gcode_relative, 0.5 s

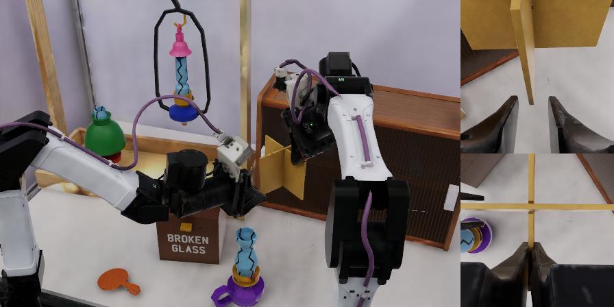R 326 -153 293, 43 56 -71, 79 -61 1, 4. L 289 -85 214, 79 -60 -13, -60 -80 -3, 24. Camera -545 -301 884, 79 26 -55, 31 -95 0

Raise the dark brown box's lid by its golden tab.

T1 G91 G1 X0.0 Y0.0 Z0.0 A0.0 B0.0 C0.0 S0.0
T2 G91 G1 X-22.4 Y46.1 Z-4.4 A1.8 B9.1 C11.1 S44.7
